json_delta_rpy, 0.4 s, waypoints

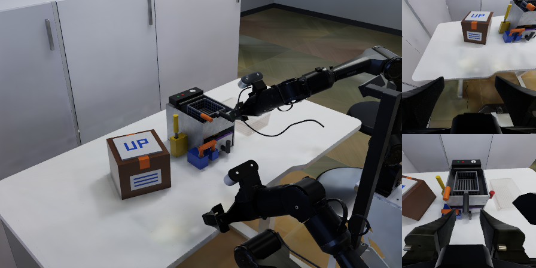R 344 -20 186, 80 -2 -60, -4 -100 -1, 46. L 94 297 161, 79 8 -61, 2 -99 -10, 100. Camera -366 801 762, 63 -58 -52, -68 -73 0

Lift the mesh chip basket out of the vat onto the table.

{"right": {"position": {"x": 2.6, "y": 7.5, "z": -0.3}, "rotation": {"roll": -0.7, "pitch": -1.0, "yaw": -0.3}, "grip": 0.45}}
